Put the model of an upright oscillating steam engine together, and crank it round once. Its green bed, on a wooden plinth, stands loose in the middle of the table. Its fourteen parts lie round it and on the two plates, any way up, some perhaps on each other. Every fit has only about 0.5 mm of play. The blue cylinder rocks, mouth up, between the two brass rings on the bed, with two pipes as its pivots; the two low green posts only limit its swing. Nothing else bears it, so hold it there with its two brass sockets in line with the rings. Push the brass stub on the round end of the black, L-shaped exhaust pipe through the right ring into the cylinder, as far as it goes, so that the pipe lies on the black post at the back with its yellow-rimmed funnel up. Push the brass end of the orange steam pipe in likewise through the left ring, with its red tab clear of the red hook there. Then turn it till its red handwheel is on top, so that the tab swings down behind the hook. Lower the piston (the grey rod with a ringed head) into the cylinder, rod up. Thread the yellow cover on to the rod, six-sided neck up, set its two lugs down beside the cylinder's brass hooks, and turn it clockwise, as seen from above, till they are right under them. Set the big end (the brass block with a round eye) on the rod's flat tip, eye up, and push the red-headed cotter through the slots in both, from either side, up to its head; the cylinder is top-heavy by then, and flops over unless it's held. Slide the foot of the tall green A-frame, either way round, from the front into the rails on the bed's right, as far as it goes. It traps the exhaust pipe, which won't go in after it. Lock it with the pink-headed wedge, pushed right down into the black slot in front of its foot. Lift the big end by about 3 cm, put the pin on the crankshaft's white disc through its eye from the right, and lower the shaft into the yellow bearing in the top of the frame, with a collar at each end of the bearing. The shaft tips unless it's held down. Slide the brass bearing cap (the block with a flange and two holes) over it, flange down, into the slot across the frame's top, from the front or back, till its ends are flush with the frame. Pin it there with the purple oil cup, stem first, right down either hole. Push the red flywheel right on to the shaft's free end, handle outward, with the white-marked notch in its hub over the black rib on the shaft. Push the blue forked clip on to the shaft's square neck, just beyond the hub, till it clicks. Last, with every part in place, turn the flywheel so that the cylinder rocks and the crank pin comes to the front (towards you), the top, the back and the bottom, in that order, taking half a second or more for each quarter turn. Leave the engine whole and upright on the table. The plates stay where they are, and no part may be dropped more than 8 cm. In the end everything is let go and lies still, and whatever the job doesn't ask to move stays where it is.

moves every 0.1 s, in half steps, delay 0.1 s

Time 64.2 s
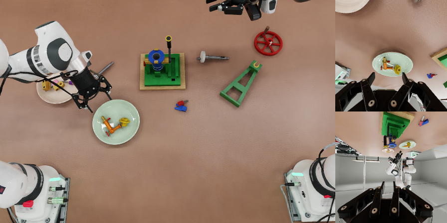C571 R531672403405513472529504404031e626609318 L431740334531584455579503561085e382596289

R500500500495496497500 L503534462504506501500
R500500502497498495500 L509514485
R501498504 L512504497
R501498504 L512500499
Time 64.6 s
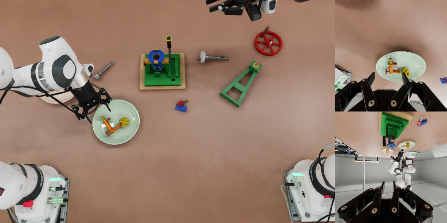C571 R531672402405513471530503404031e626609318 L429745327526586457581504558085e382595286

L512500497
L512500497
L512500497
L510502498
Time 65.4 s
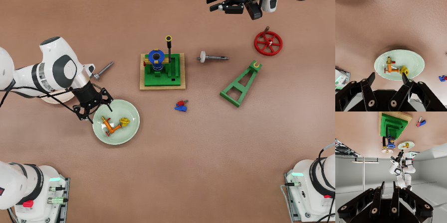C571 R532672403405514471530502405030e626609319 L431745327528586457581503558085e383595286

hold
hold
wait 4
L507512494499500502460
L512524489497500505460
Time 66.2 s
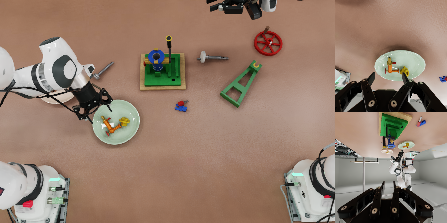C571 R532672403405514471530501405030e626609319 L430745327528585456581503558085e383595287

L513532484497500505460
L514534482497500505473
L513534484497498505489
L513530484
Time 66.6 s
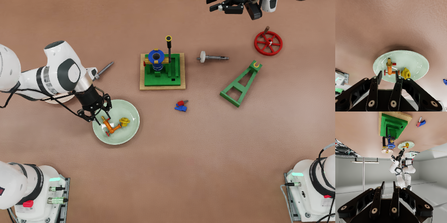C571 R532672403405514471530502405030e626609319 L432749325527585456582504558043e384597290

L513526486
L513524486
L511522487
L509520487
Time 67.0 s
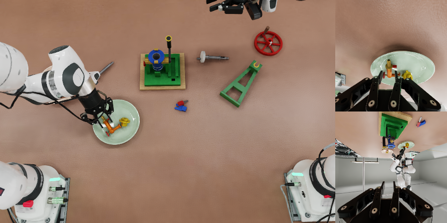C571 R532672403405514471530502405030e626609319 L433753323527585455581506559041e386598293

L506514492
L505508495
L503502497
L503500497
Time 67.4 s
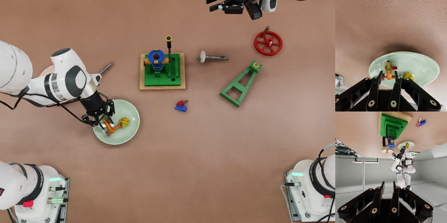C571 R532672403405514471530502405030e626609319 L433756322526585455581506559041e388599294

L504498499
L504498499
hold
hold
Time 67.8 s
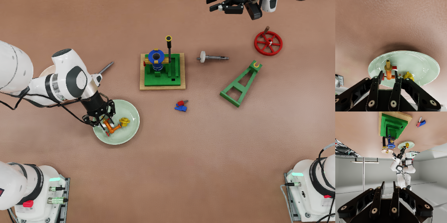C571 R532672403405514471530502405030e626609319 L434756322526585455581506558041e388599294

hold
hold
hold
hold
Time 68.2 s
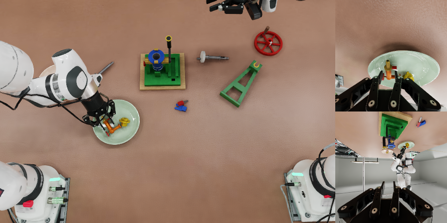C571 R532672403405515471530502405030e626609319 L434756322526586455581506558041e388599294

hold
hold
hold
L500498498500500498460
L500498500500500498460
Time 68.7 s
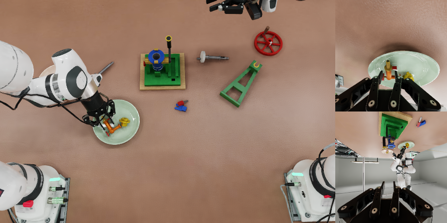C571 R532672403405515471530502405030e626609319 L434756322526586455581506558041e388599294

L500498500500500500460
L500498498500502500475
L500498498500502500483
L500498498500502500483
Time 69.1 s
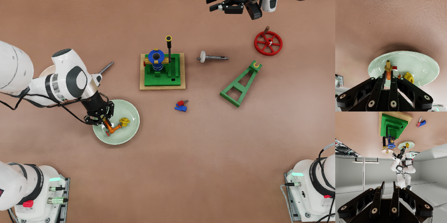C571 R532672403405515471530502405030e626609319 L434756322526585455581506558017e388599294

L500498498500502500483
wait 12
L498486500
L499474502
L499454502
L497440503
L493438504
L490442502
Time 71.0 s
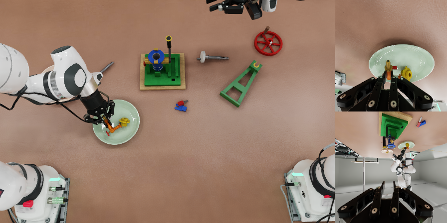C571 R532672403405515471530502405030e626609319 L436750321527585454583505556017e386597290

L486462501501494504490
L483482498501494504490
L481496497501496504490
L483502496499496504490
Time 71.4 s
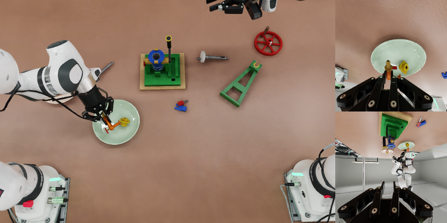C571 R532672403405515471530502405030e626609319 L436744322527585455582503556017e384595285

L485502500499496504490
L486502501499496504490
L488500503501496504490
L490500502
